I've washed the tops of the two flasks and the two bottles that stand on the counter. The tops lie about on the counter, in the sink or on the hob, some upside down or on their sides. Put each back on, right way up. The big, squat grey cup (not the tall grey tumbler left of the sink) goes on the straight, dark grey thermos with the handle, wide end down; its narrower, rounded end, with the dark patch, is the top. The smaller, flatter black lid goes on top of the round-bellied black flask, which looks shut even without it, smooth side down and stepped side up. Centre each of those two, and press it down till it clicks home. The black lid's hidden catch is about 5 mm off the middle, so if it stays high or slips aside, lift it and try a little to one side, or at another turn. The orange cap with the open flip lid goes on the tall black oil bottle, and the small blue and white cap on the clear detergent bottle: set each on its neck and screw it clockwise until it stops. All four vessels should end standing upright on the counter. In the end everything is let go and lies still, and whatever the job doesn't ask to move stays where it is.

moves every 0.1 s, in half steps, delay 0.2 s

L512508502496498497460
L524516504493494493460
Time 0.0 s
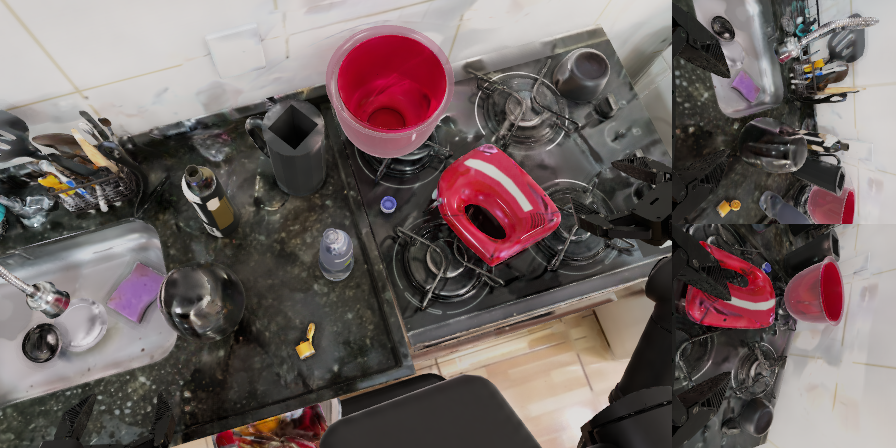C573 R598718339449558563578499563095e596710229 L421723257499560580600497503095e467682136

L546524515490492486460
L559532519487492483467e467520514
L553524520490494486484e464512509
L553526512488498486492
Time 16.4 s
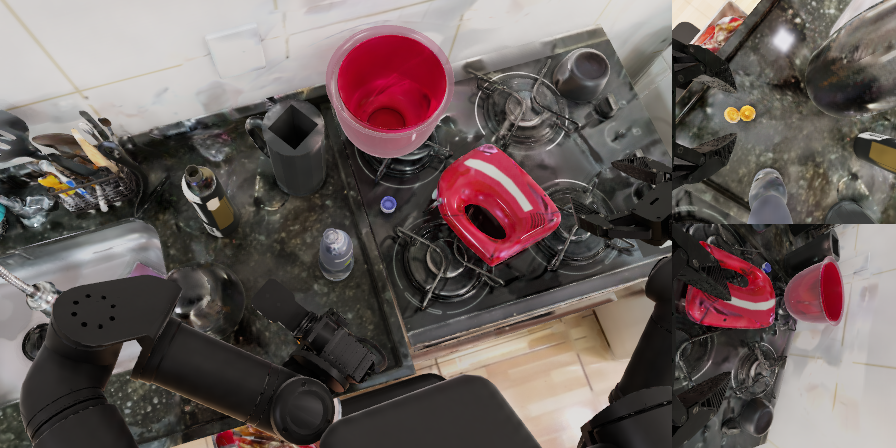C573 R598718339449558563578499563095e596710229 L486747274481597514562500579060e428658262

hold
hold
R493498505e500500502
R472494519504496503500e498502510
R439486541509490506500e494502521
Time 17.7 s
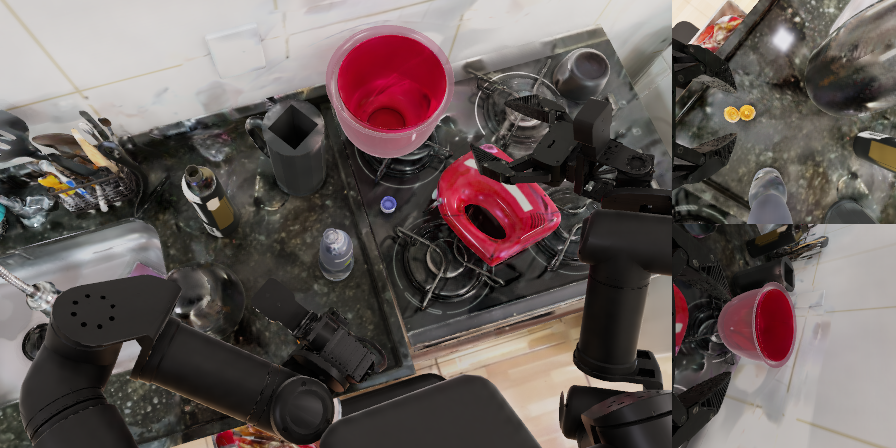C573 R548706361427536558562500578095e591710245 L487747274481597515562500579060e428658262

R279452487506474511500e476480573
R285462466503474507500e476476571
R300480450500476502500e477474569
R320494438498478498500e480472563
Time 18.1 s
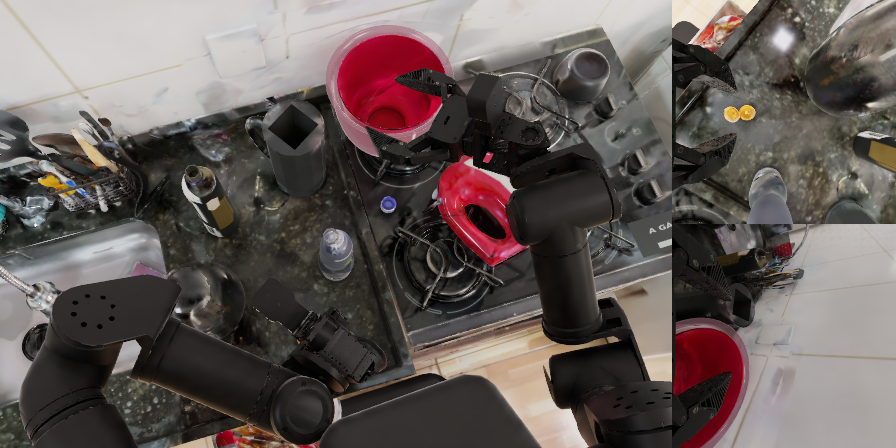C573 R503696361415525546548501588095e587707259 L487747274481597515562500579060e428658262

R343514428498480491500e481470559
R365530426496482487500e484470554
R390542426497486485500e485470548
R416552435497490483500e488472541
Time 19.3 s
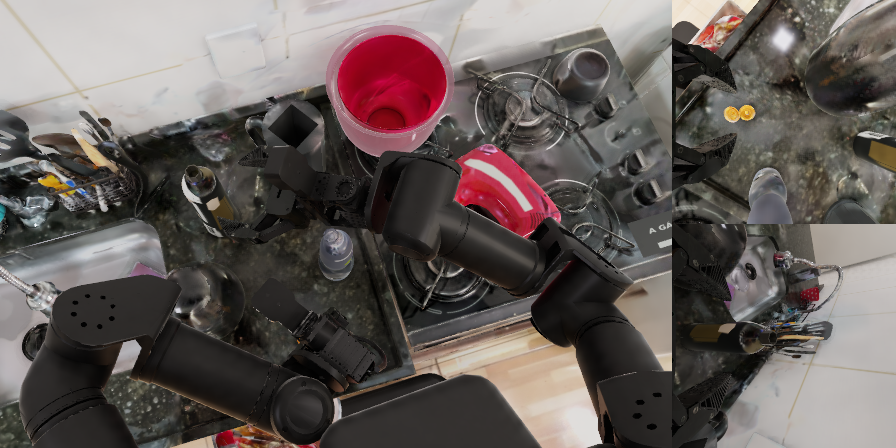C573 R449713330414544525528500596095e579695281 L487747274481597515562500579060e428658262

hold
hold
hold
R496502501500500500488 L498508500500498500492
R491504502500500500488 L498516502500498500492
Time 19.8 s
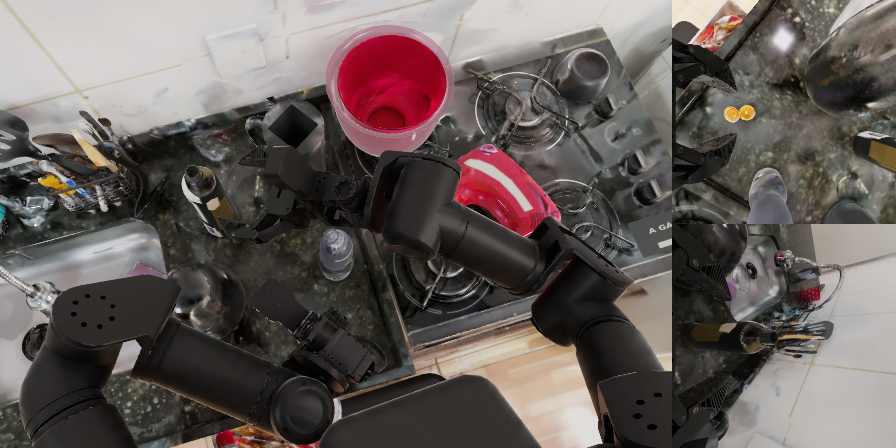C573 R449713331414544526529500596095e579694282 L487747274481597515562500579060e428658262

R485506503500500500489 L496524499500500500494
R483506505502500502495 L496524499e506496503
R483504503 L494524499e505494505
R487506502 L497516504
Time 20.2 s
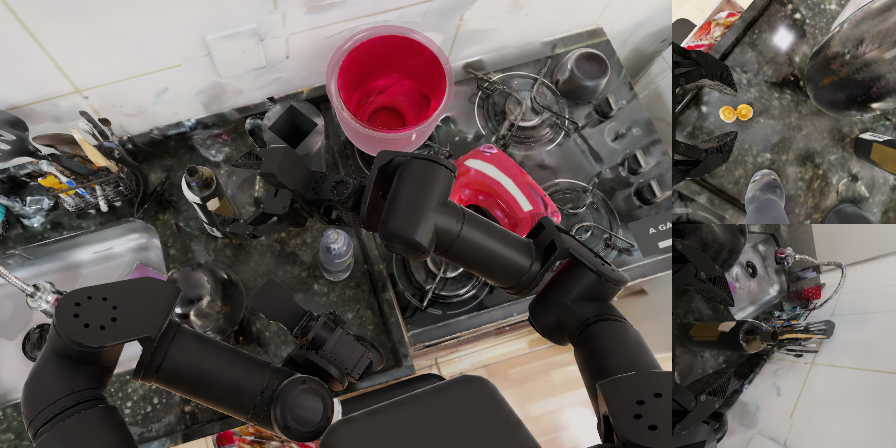C573 R448714332414544526529500596083e578694282 L486751274481597515561500579054e428659262

R490504500e496490511 L498514500
R489502502e495488513 L500514498
R491506506 L500516498
R489506506 L498516500
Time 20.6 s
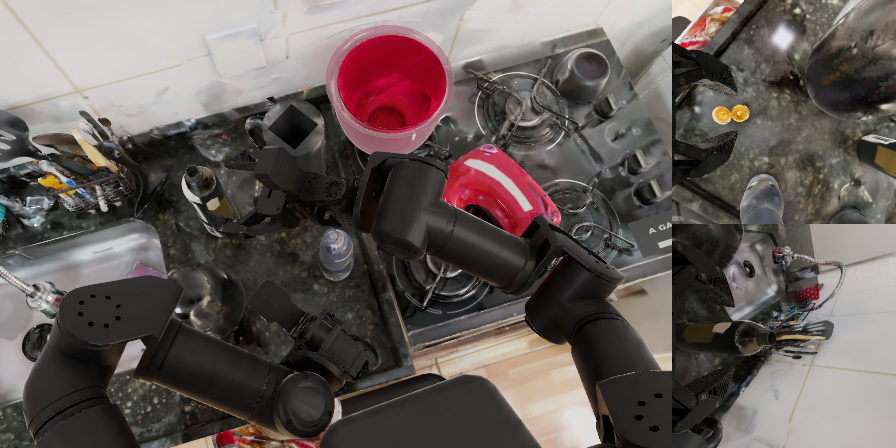C573 R445715332414544526529500596082e577694282 L485754275481597515561499579054e428659262

R487504502 L498514498
R487502502 L498512500e502498502
R489502502 L500512498e504498503
R490502500e496490511 L500508502
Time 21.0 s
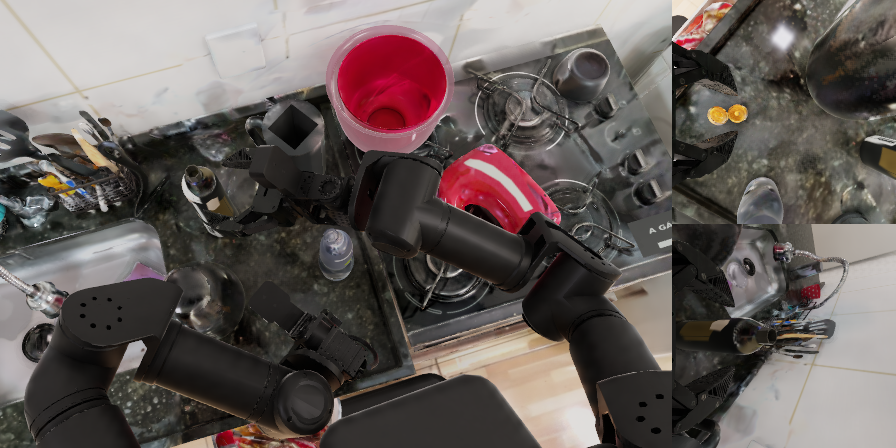C573 R443717333414544526529500596082e576693283 L484757275481597515561500579054e428660261

R490502500e495488513 L500508500
R493504505 L500510498
R493504505 L500510498
R489502502 L500510498
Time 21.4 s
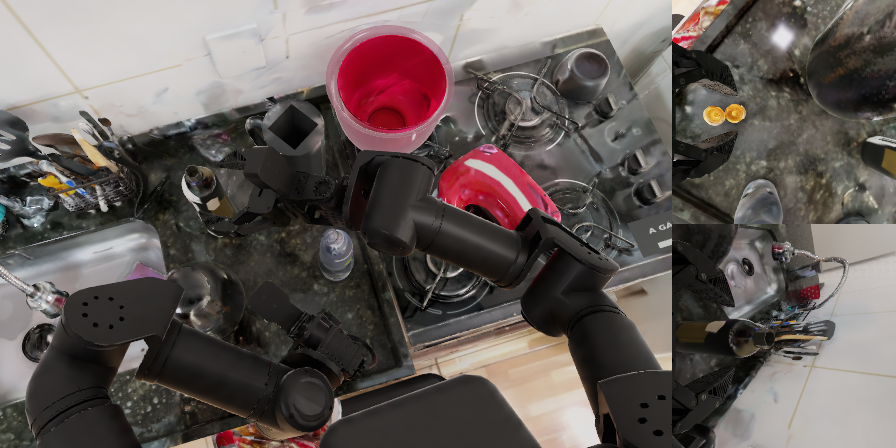C573 R442717333414544526529500596082e574692285 L484759276481597515561499579054e428661262

R487502502 L500510498
R489502502 L500510498
R492502500e494490511 L500508500
R490502500e496488511 L500508498
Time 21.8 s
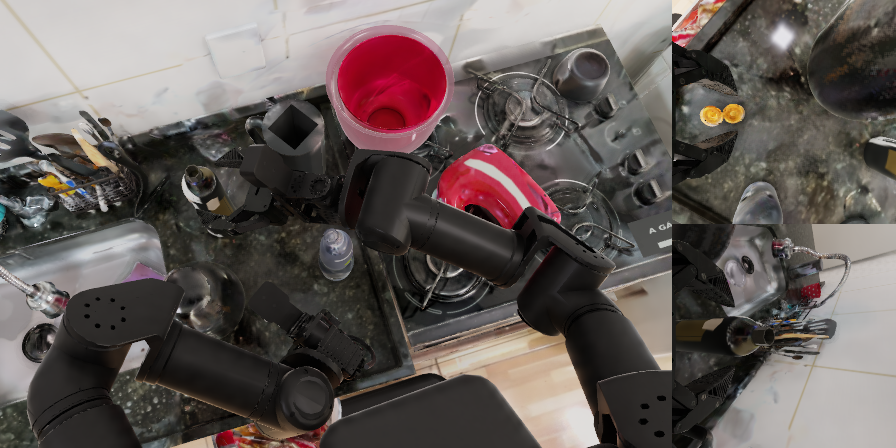C573 R440718334414544526529500596082e573691285 L484760276481597515561500579054e429661261

R493502505 L500508498
R497502504 L500506498
hold
hold
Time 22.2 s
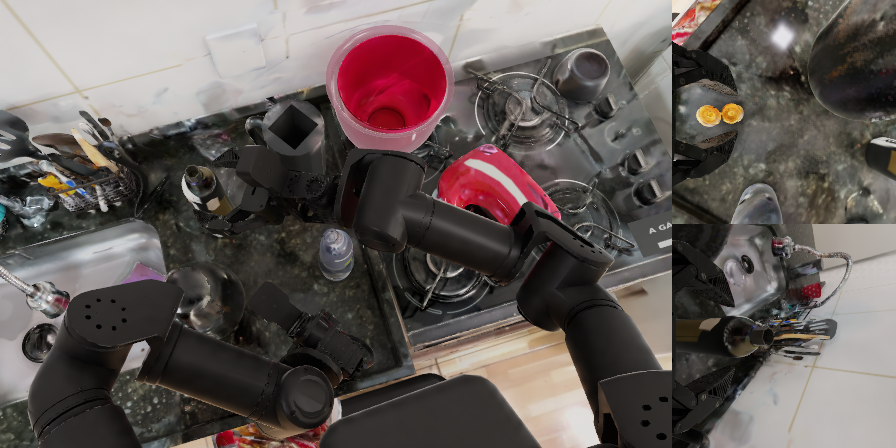C573 R439719334414544526529500596082e573690286 L483761276481597515561500579054e428662261

hold
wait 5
R498500500500500498460 L500500500500502500460
R498500498500500498460 L500500500500502500460
R500498500500500500460 L500500500500500500460
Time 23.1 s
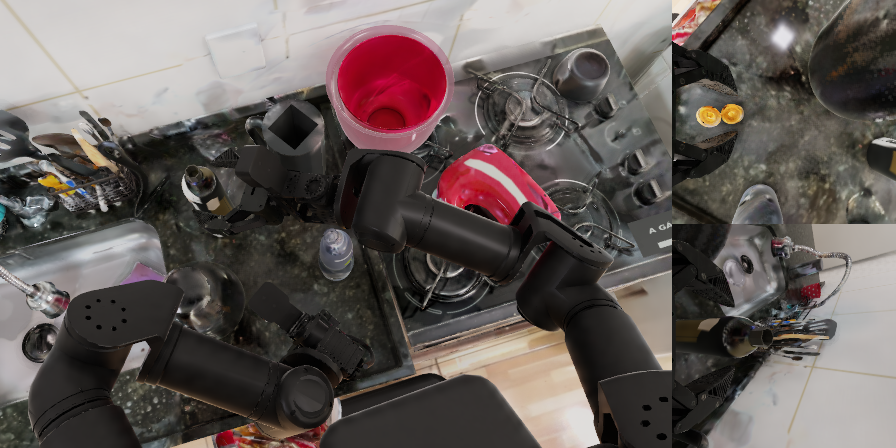C573 R438719334414544526529500596080e572690286 L484762276481597515561500579050e428662261

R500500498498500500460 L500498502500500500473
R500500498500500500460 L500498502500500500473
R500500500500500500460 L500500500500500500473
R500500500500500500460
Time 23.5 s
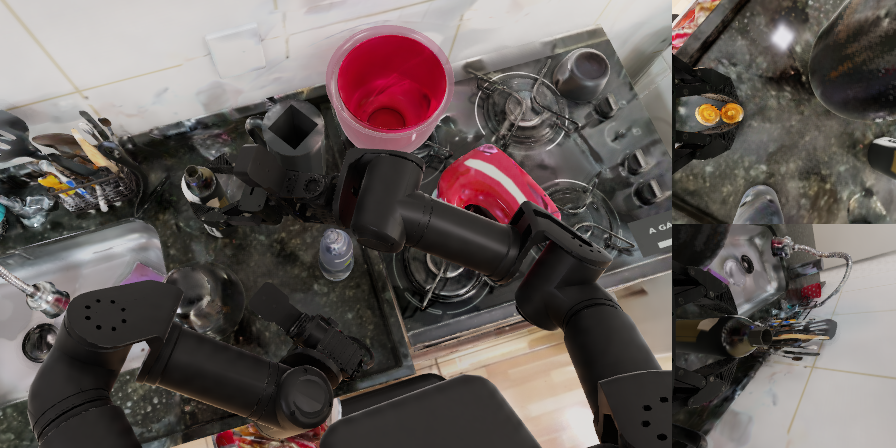C573 R438719334414544526529500596059e572690286 L483762276481597515562500579028e428662261

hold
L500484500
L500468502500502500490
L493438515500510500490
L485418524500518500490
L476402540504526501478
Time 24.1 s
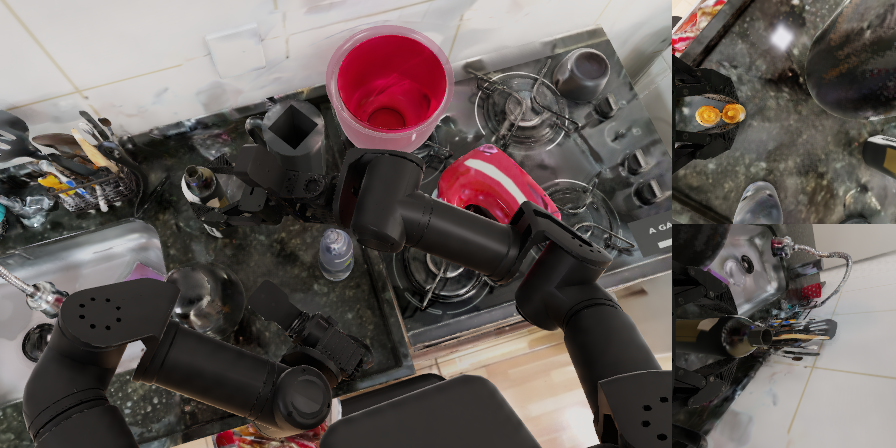C573 R438719334414544526529500596059e572690286 L483757276481597514563501578025e426658261

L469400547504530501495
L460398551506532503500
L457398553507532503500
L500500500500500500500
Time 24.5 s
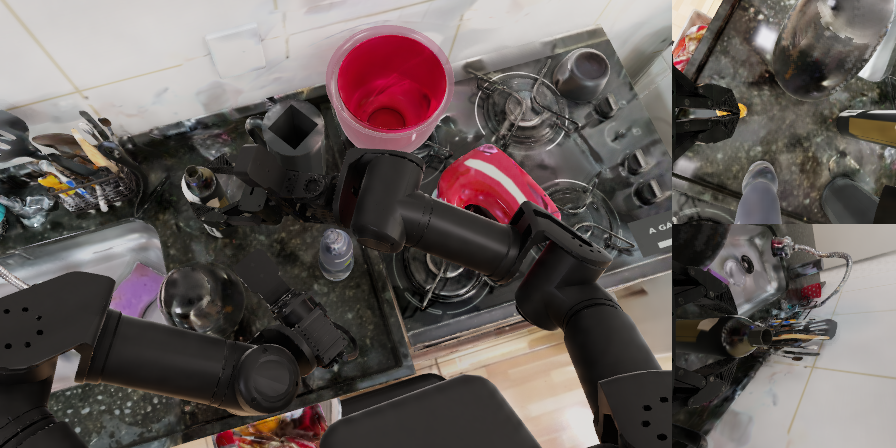C573 R438719334414544526529500596059e572690286 L477737283484597519579501561000e417642256

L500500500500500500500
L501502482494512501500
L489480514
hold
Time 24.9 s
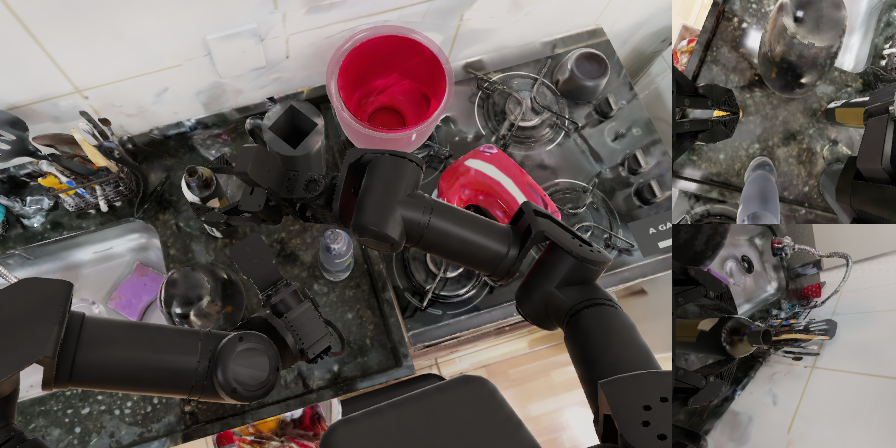C573 R438719334414544526529500596059e572690286 L475733285485597520583502556000e413636253

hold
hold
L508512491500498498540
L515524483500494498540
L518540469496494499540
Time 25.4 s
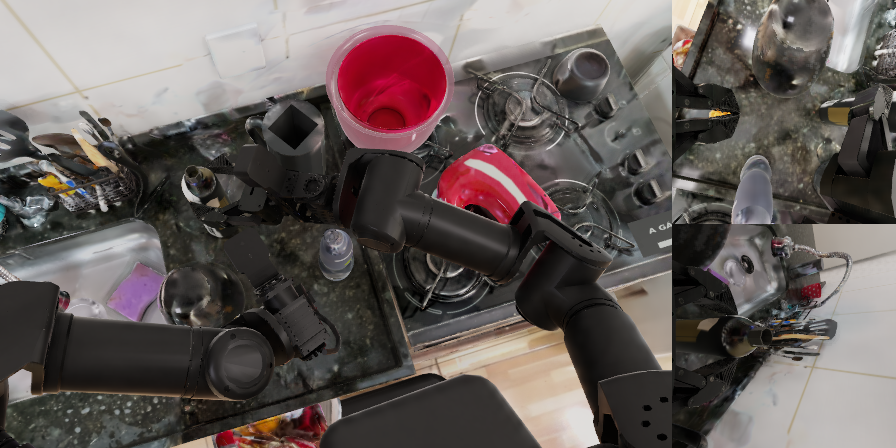C573 R438719334414544526529500596059e572690286 L475733285485597521583501556003e412635252

L518542467496494499528
L514538470496494497516
L513532474496496497508
L510526479
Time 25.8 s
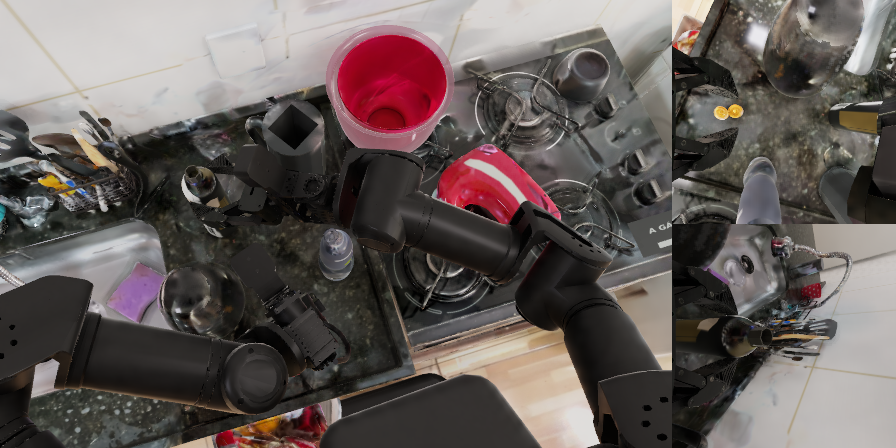C573 R438719334414544526529500596059e572690286 L479740281485597520579500561049e415640256

L507518485e516504513
L504514489498498500500e512502510
L502512490
L504514489
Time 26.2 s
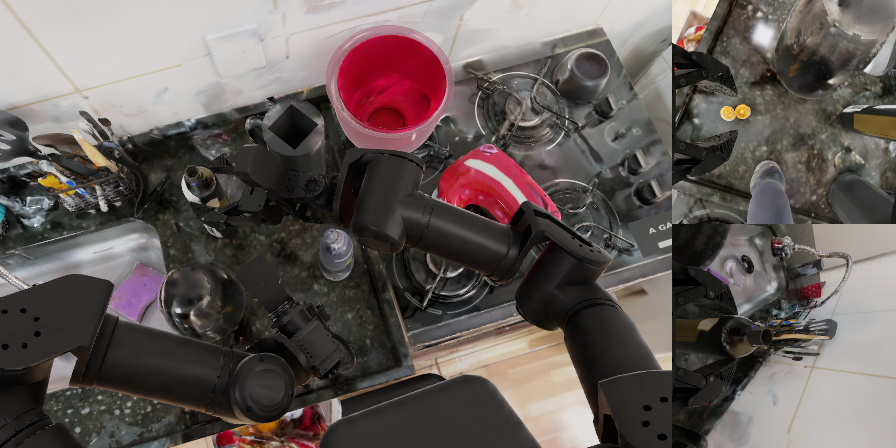C573 R438719334414544526529500596059e572690286 L480743279486597519578499563051e417643257

L502514488498498500500
L504512491
L503512493
L503512493498498500500
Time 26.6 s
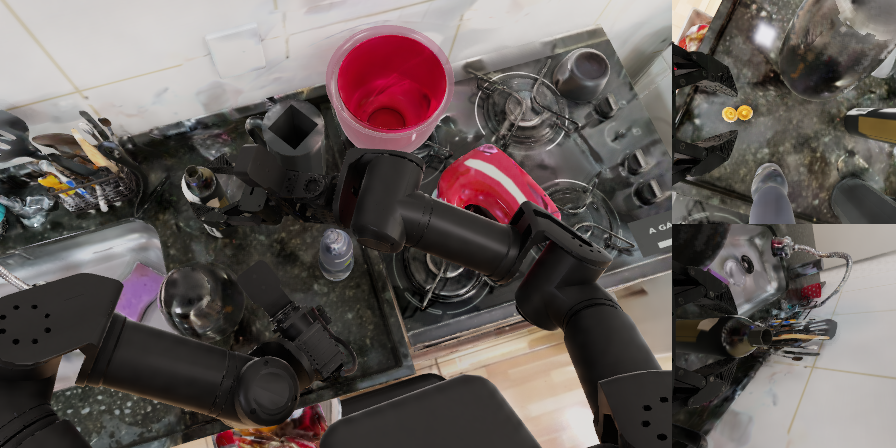C573 R438719334414544526529500596059e572690286 L480745277486597518577499564051e418644258

L501508494
L501504496
hold
hold
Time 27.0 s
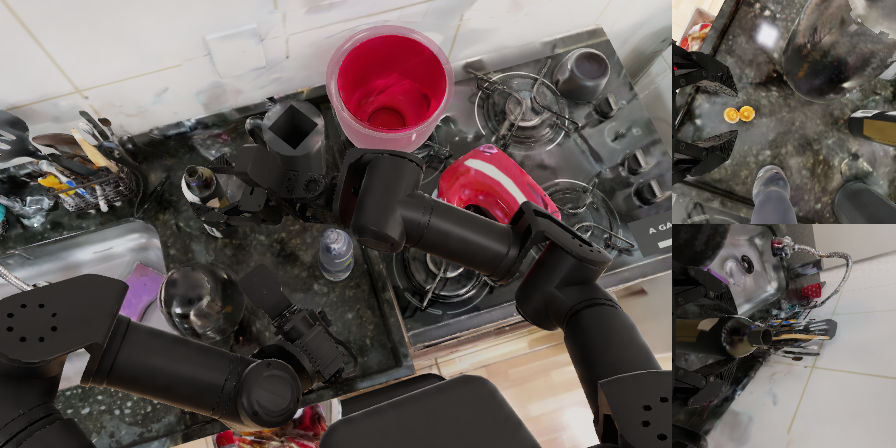C573 R438719334414544526529500596059e572690286 L481746276486597517577500564051e419646258

hold
L500510500
L498518502502500502500
L495534503504498503500
L495544503504498503500
L496534499
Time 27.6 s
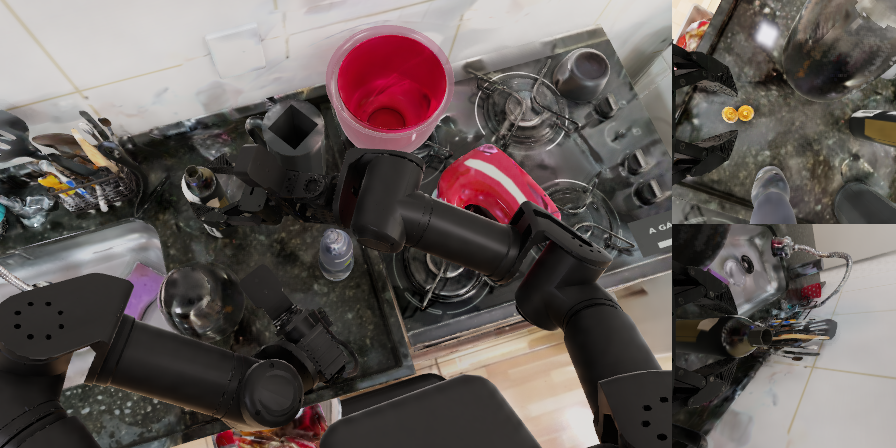C573 R438719334414544526529500596059e572690286 L481749277485597518576499565051e420647259

L496526501
L495526505
L495526503500500502500
L498516500
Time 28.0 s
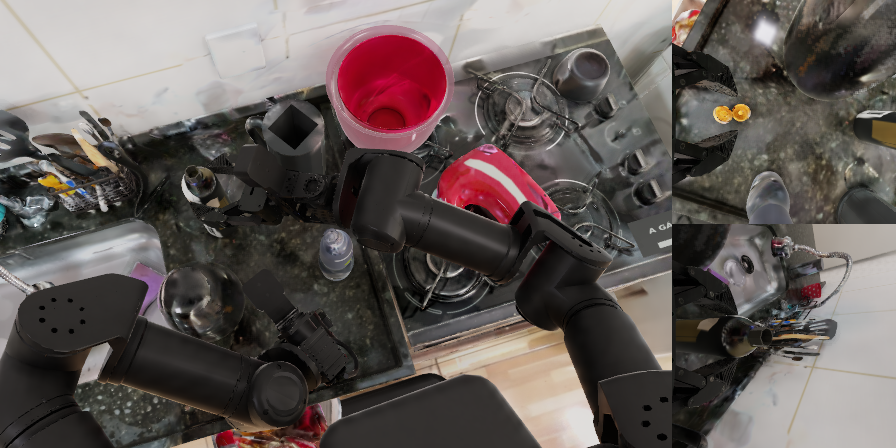C573 R438719334414544526529500596059e572690286 L480755278484597519576499565051e422651260

L498512502
L495512503
L496514501
L496512501
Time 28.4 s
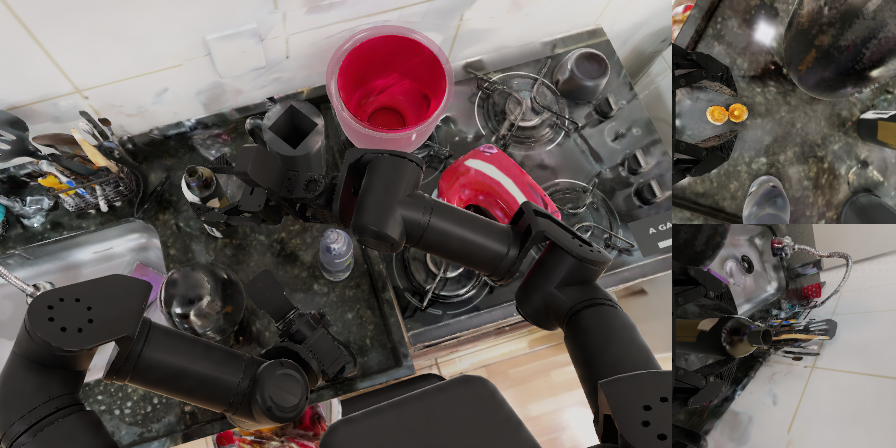C573 R438719334414544526529500596059e572690286 L480758278484597519576500565051e423653260

L498512502
L498510502
L498512502
L498508500
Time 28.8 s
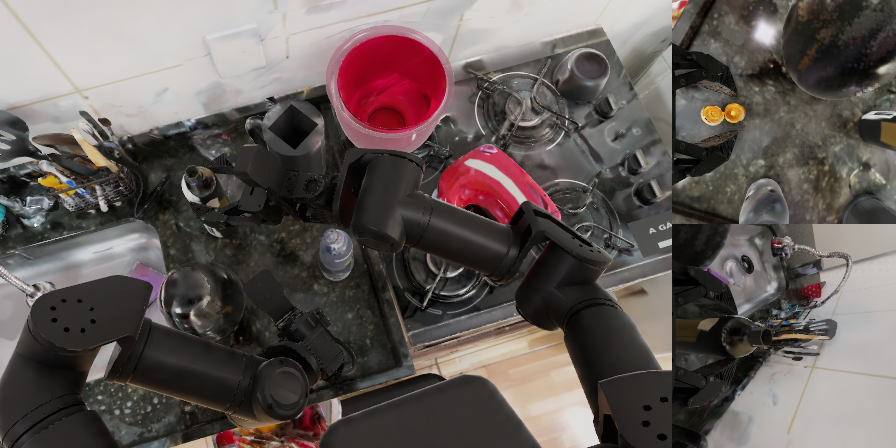C573 R438719334414544526529500596059e572690286 L479760279484597519576500566051e423654260

L498504500
hold
hold
hold
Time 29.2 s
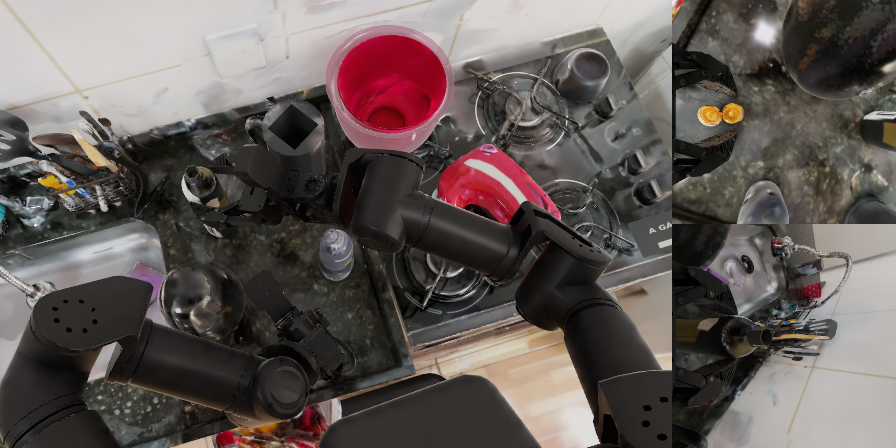C573 R438719334414544526529500596059e572690286 L479761279484597519576500565051e423654260

L500502500502500500460
L500502500502500500460
L500502498500500500460
L500500500500500500473
L500500500500500500473
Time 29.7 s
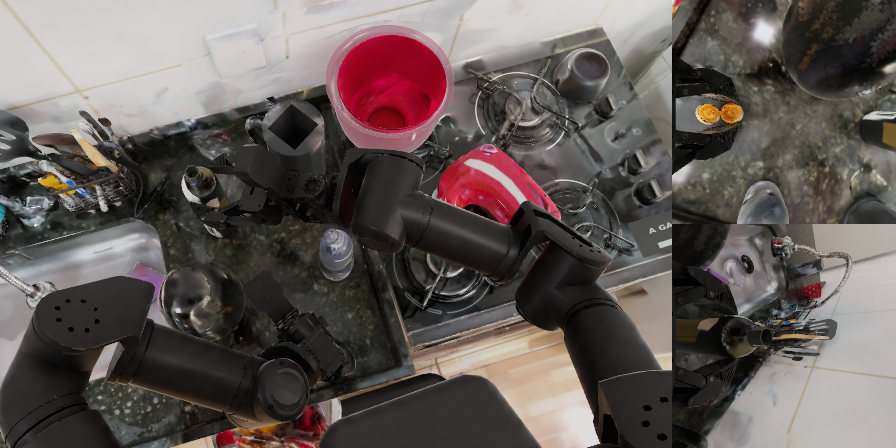C573 R438719334414544526529500596059e572690286 L479762279483597520576500566028e423654260

L500500500500500500473
L500484500
L500468500
L494436511502508500490
L488412518504514503490
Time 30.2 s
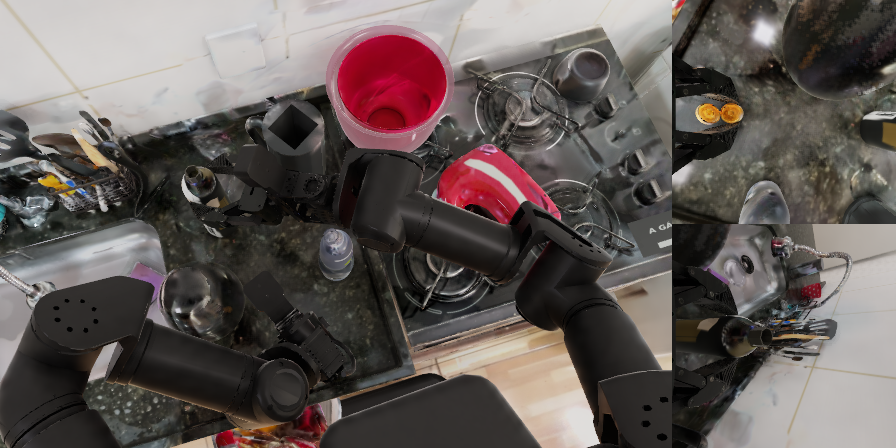C573 R438719334414544526529500596059e572690286 L479760278483597519576500565028e422653260

L480396531506522503490
L475394536508530501490e444408453
L467390545509530504490e439412436
L465392544509528504490
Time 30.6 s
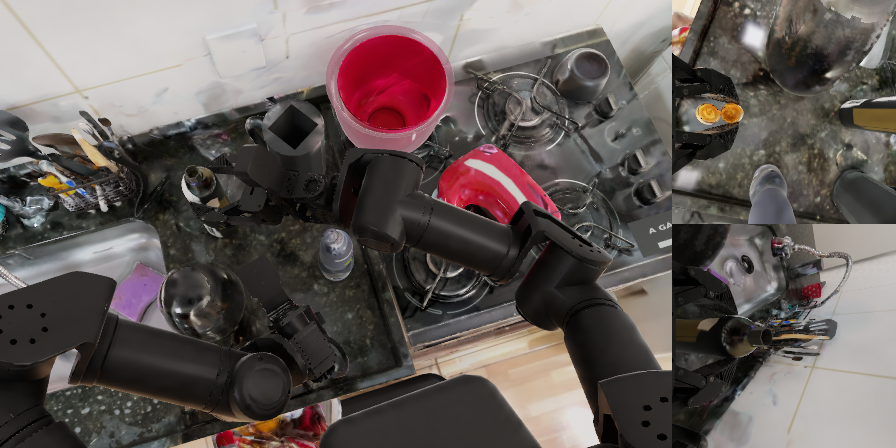C573 R438719334414544526529500596059e572690286 L476742281486596523586501551028e415637254

L465392546508528501490
L461392548508526501490
L454394559508524501490
L452398560506522501490e468472431
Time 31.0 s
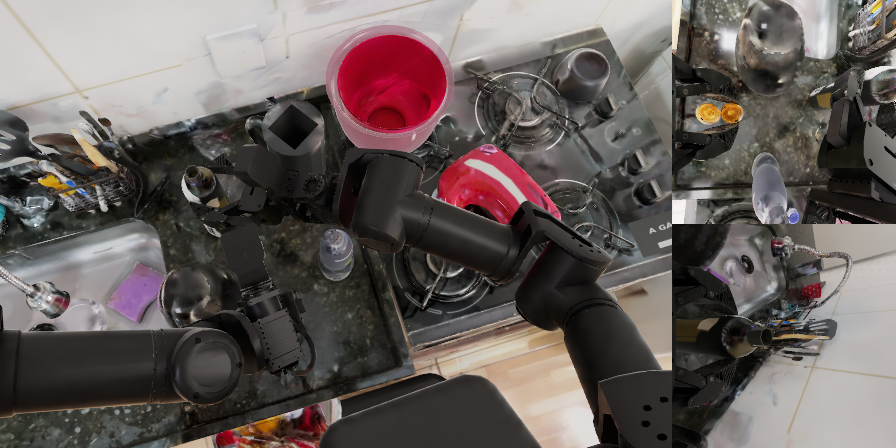C573 R438719334414544526529500596059e572690286 L471725286489596527594501533028e406624242

L445404565506520501490e475488447
L445412567504518501490
L441424576502516500490
L439432584500514498490
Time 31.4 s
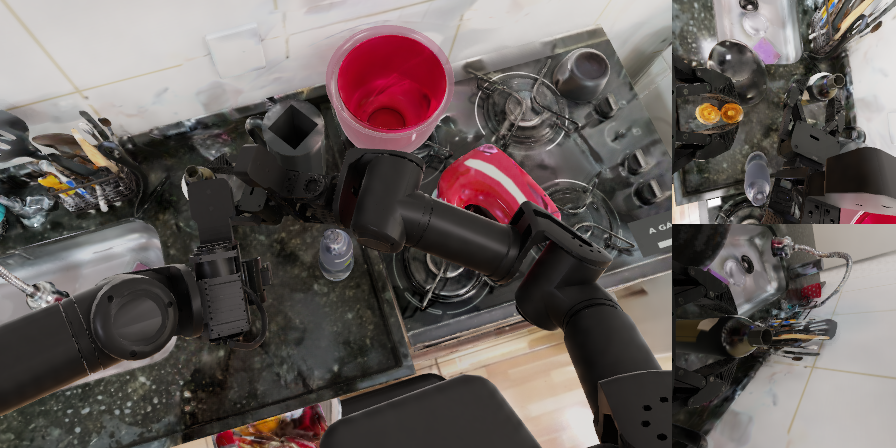C573 R438719334414544526529500596059e572690286 L460705297494595530599502513028e401617231

L447450577498510498490
L456462573498508500490e516502534
L463470566498508500490e519506540
L472480560498506500490
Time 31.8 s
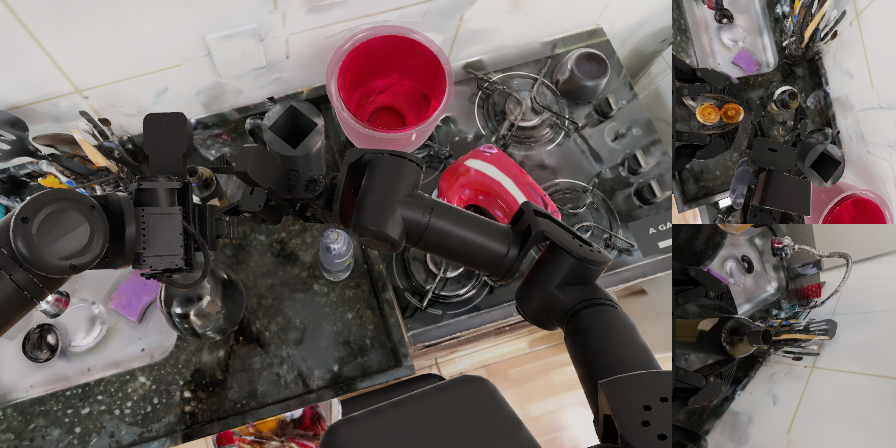C573 R438719334414544526529500596059e572690286 L451696310498596528600501504028e403614232

L478486551500504500490
L482490541500504500490
L484492534
L488492530500502500490
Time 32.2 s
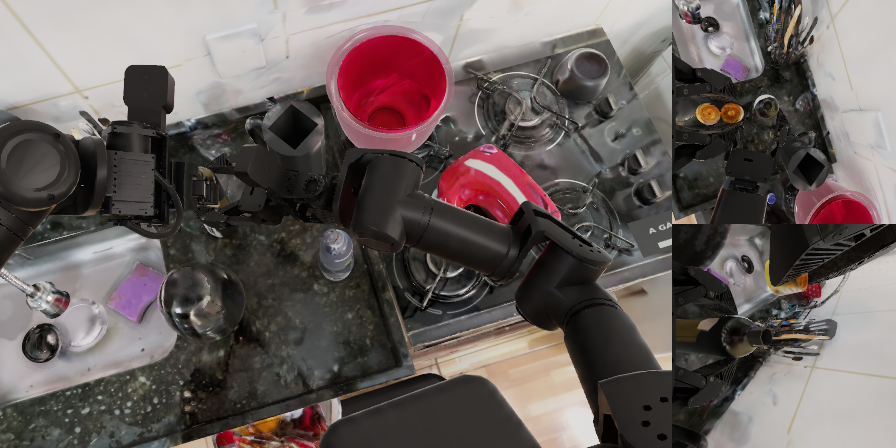C573 R438719334414544526529500596059e572690286 L445692320500596527600501499028e407614239

L492494521
L494494519
L495496515500502500490
L495496515
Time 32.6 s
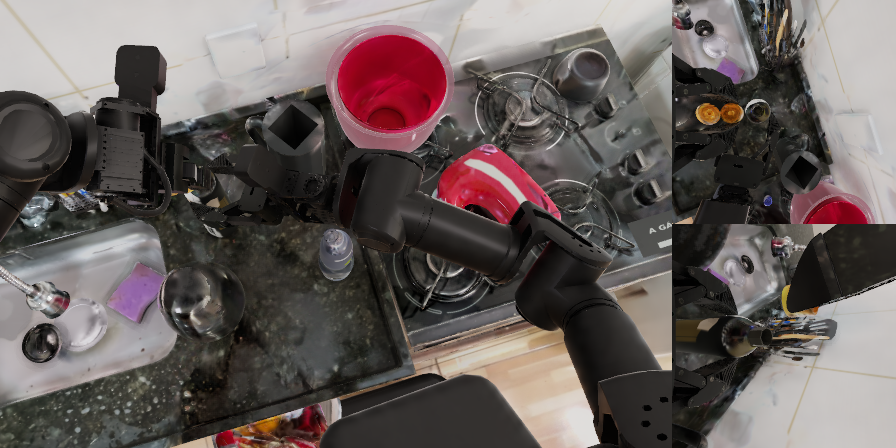C573 R438719334414544526529500596059e572690286 L443691325500597526600500497028e409614243

L495496513
L497496514
L497496514
L496496511500502500490
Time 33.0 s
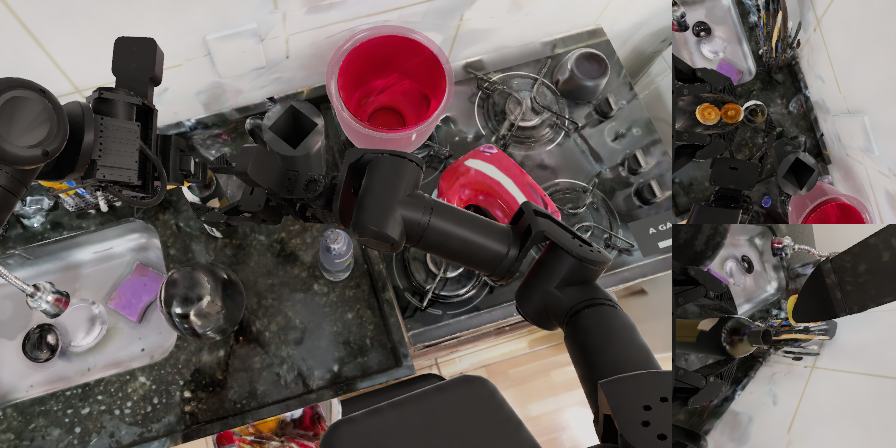C573 R438719334414544526529500596059e572690286 L442691327501597526600500496028e411614244

L497496507
L499498506
L501498504
L501498504
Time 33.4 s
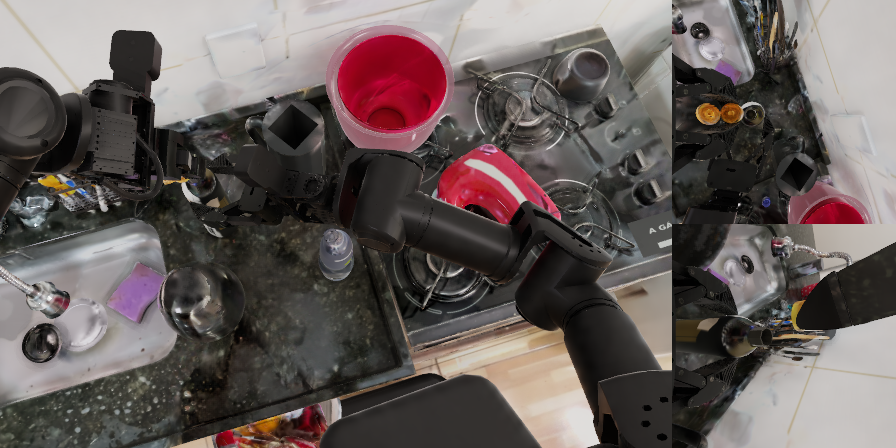C573 R438719334414544526529500596059e572690286 L442690328501597525600500495028e412614246

L501498504
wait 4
L501510506
L502520513
L505534519
L504538521
L504528513
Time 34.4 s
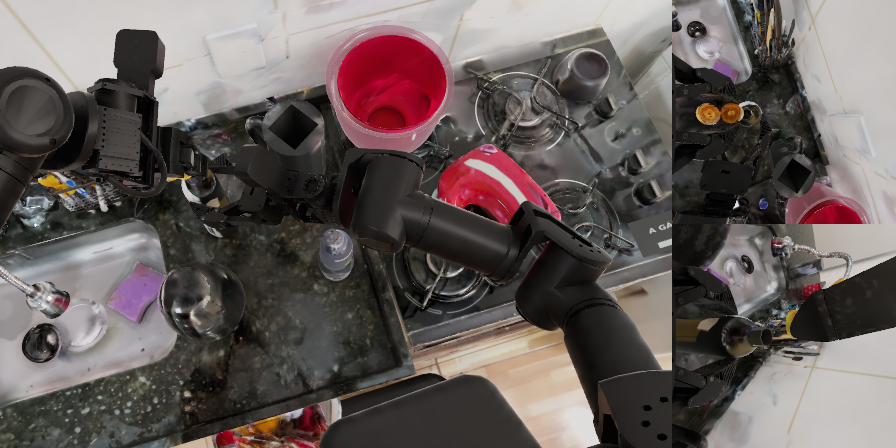C573 R438719334414544526529500596059e572690286 L442693331501597526600500495028e413615247

L501522504
L502522502
L502526500
L500524498
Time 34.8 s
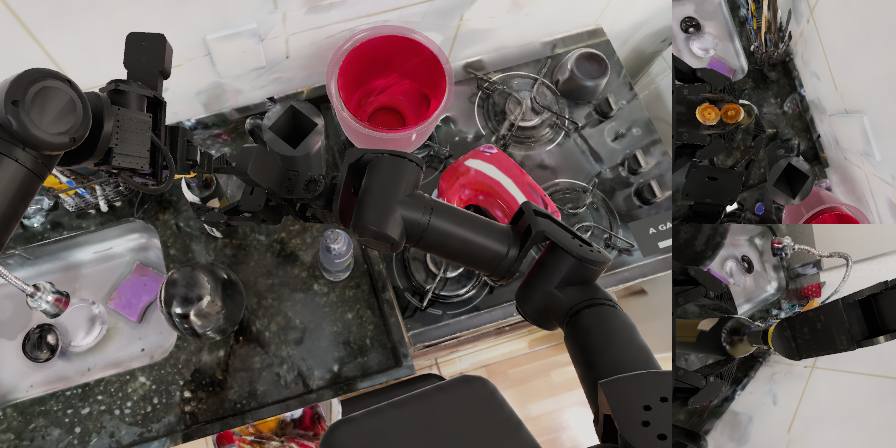C573 R438719334414544526529500596059e572690286 L442698333501597526600501496028e414618250

L500516498
L500512498
L500512498
L500512498
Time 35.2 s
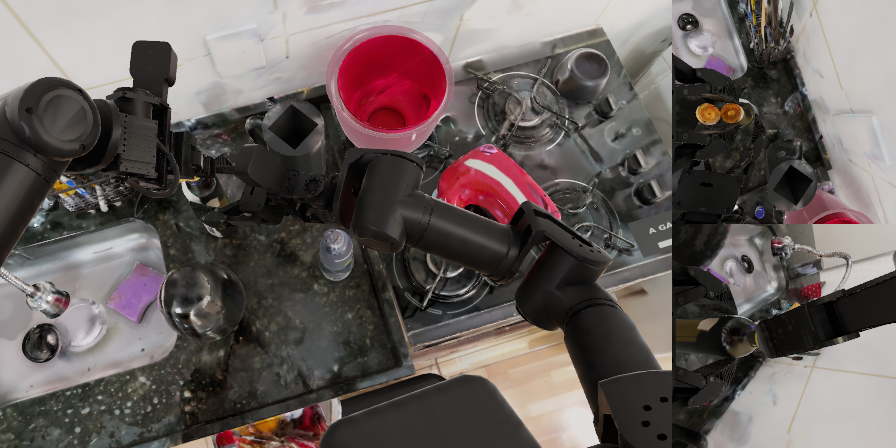C573 R438719334414544526529500596059e572690286 L442703333501597526600501495028e414620250

L500512498
L500508498
L500506498500514500490
L500508498500528500490
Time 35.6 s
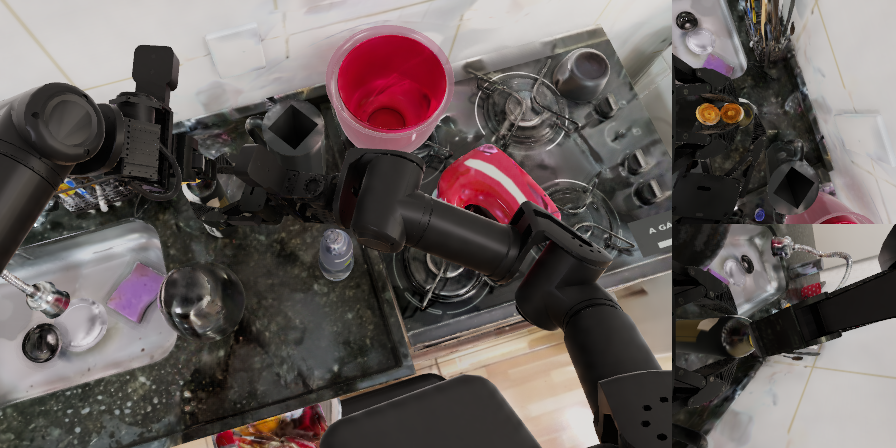C573 R438719334414544526529500596059e572690286 L442704333501597526600501495028e413621251

L500504498498534500490
L502502498498538500490
L502500500500538500490
L500500498500538500490
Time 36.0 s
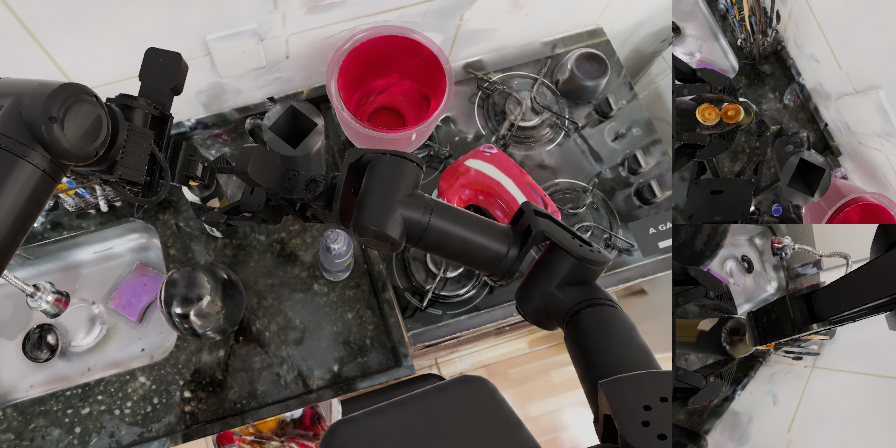C573 R438719334414544526529500596059e572690286 L442706333507597524596500471028e414622252

L500500498500538500490
L500498498500538500490
L500498498500540500490
L500498498502540500490
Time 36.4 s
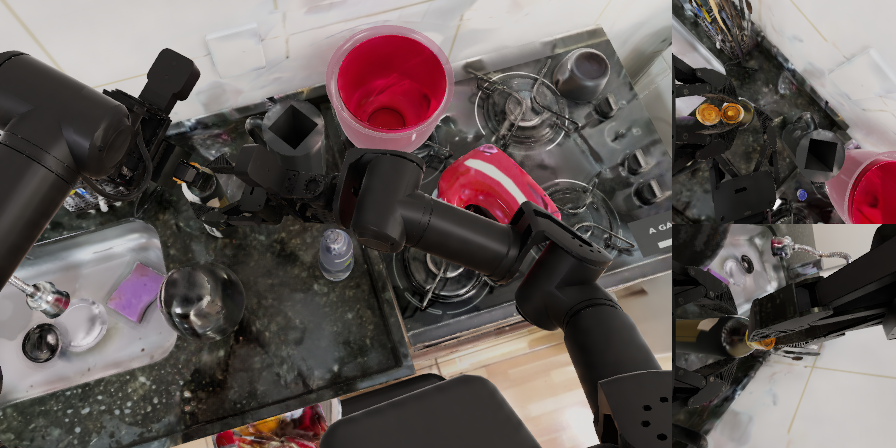C573 R438719334414544526529500596059e572690286 L443706333514597521584500446028e414622251

L500500498502540500490
L500500498500540502490
L500500498500538502490
L500500498500538500490
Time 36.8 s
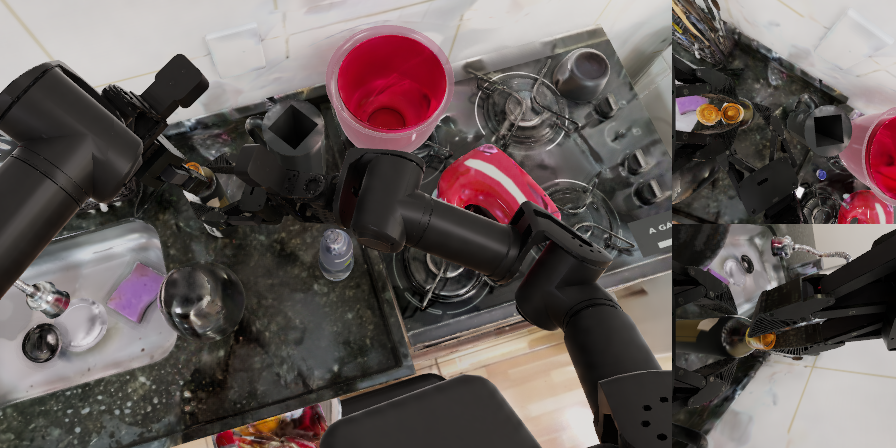C573 R438719334414544526529500596059e572690286 L443706333519597517568500426028e413620249

L500500498500540500490e491508492
L498500498500540500490e491512494
L500500498500538498490
L500500498500538498490
